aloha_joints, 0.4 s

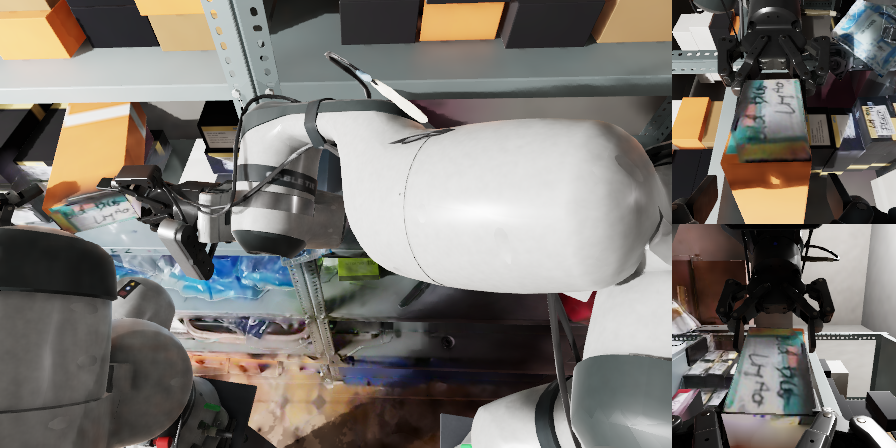R joints 17 -6 48 -130 144 136 122, 219 348 342, 2 100 0, 1 0 100, 62. L joints 74 -44 30 -165 -50 68 -145, 195 428 340, 82 -58 0, 0 0 -100, 89. Camera -114 -64 796, 57 13 -81, 15 -99 -5
[1.286, -0.764, 0.524, -2.881, -0.874, 1.178, -2.522, 0.99, 0.302, -0.101, 0.842, -2.274, 2.522, 2.378, 2.123, 0.69]

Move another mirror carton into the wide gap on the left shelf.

[1.286, -0.764, 0.524, -2.881, -0.874, 1.178, -2.522, 1.00, 0.304, -0.027, 0.864, -2.207, 2.536, 2.425, 2.065, 0.25]
